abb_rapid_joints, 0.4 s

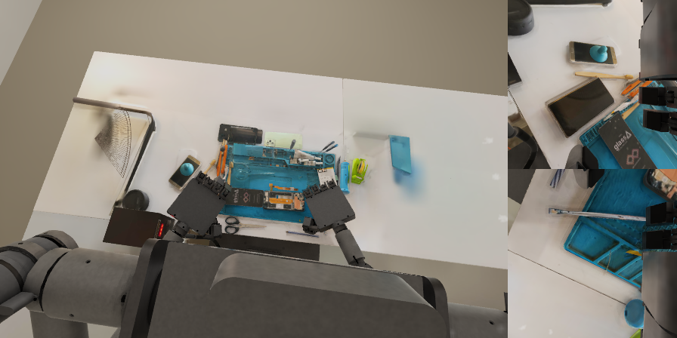R joints 90 -80 16 66 -86 -44 -82, 242 -169 35, -20 -24 -95, -94 32 12, 72, tips -106 -35 153, -141 -109 146, -121 -131 149, -52 -80 42, -35 -101 41. L joints -25 -99 -73 112 -141 -32 11, 209 220 151, 7 26 -96, 96 23 13, 76, tips -107 43 150, -142 125 146, -117 143 148, -47 84 40, -29 104 40. Camera 87 50 1035, 29 4 -96, 14 -99 0
T_ROB_R: MoveAbsJ [90.3,-80.5,16.0,66.5,-86.0,-44.4,-82.0], vmax, fine, tool0;
T_ROB_R: g_MoveTo 71.8;
T_ROB_R: Set_thumb [-106.2,-35.3,152.8];
T_ROB_R: Set_index [-141.2,-109.0,146.4];
T_ROB_R: Set_middle [-120.7,-131.2,148.8];
T_ROB_R: Set_ring [-51.5,-80.1,41.7];
T_ROB_R: Set_little [-35.0,-101.4,40.6];
T_ROB_L: MoveAbsJ [-24.5,-98.9,-72.8,111.8,-140.9,-32.5,11.4], vmax, fine, tool0;
T_ROB_L: g_MoveTo 76.3;
T_ROB_L: Set_thumb [-107.0,43.2,149.7];
T_ROB_L: Set_index [-141.8,125.0,146.1];
T_ROB_L: Set_middle [-117.0,142.8,148.0];
T_ROB_L: Set_ring [-47.0,83.8,39.6];
T_ROB_L: Set_little [-28.9,103.8,39.8];

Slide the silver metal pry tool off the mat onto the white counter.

T_ROB_R: MoveAbsJ [88.6,-78.1,14.8,68.4,-88.2,-44.8,-80.6], vmax, fine, tool0;
T_ROB_R: g_MoveTo 69.8;
T_ROB_R: Set_thumb [-105.8,-35.1,152.9];
T_ROB_R: Set_index [-140.3,-108.3,146.7];
T_ROB_R: Set_middle [-120.3,-130.7,148.1];
T_ROB_R: Set_ring [-51.5,-80.2,41.9];
T_ROB_R: Set_little [-35.2,-101.5,40.0];
T_ROB_L: g_MoveTo 74.8;
T_ROB_L: Set_thumb [-106.9,43.4,149.6];
T_ROB_L: Set_index [-142.2,125.4,145.9];
T_ROB_L: Set_middle [-117.0,142.7,148.0];
T_ROB_L: Set_ring [-47.0,83.8,39.7];
T_ROB_L: Set_little [-28.9,103.8,40.1];
